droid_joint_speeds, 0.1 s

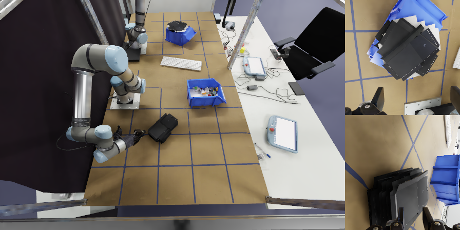R joints -7 -66 101 -71 -60 110, 215 -768 134, 58 63 -52, 35 38 85, 28. L joints -48 -105 -59 -120 82 43, 498 598 420, -9 -27 -96, 4 -96 27, 87. Camera 421 -1131 1018, 0 49 -87, 100 -1 -1

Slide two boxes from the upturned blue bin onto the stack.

[0.00, 0.00, 0.00, 0.00, 0.00, 0.00, 0.68, 0.00, 0.00, 0.00, 0.00, 0.00, 0.00, 0.01]
